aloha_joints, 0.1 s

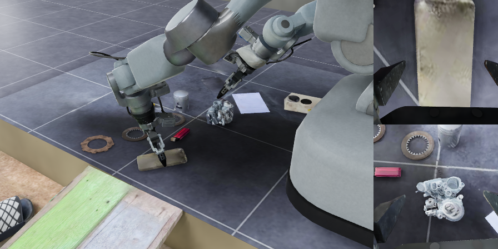R joints -52 57 -34 102 68 -21 55, 390 -65 121, 56 9 -82, 15 -99 -1, 101. L joints 26 -58 31 -50 30 -25 62, 421 248 14, -15 -21 -96, -81 58 0, 101. Camera -247 1051 734, 50 -71 -50, -82 -58 0
[0.460, -1.011, 0.543, -0.865, 0.532, -0.433, 1.082, 0.99, -0.900, 1.002, -0.594, 1.778, 1.182, -0.359, 0.957, 0.99]

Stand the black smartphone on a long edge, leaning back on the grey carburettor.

[0.461, -1.016, 0.543, -0.853, 0.534, -0.432, 1.075, 0.60, -0.900, 1.002, -0.594, 1.778, 1.182, -0.359, 0.957, 1.00]
